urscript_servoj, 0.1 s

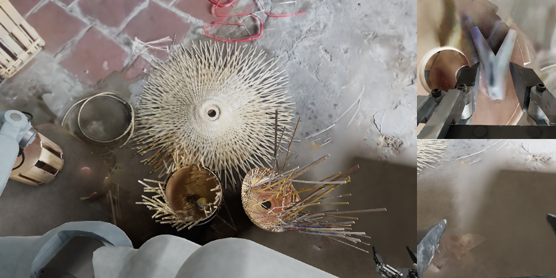R joints -109 59 64 96 22 -3 -45, 300 -454 223, 76 29 -58, 37 -93 2, 101. L joints 102 -32 -56 -72 -117 15 -50, 189 825 184, 5 50 -86, 100 -9 1, 32. Camera 96 63 1187, 31 13 -94, 37 -93 0
servoj([-1.9079, 1.0321, 1.1163, 1.6756, 0.3844, -0.0463, -0.7802]) # right
rq_move(0) # right
servoj([1.7748, -0.5517, -0.9819, -1.2606, -2.0473, 0.2633, -0.8730]) # left
rq_move(176) # left

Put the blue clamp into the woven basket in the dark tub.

servoj([1.8424, -0.5540, -1.0699, -1.3377, -2.0680, 0.2766, -0.9372]) # left
rq_move(255) # left
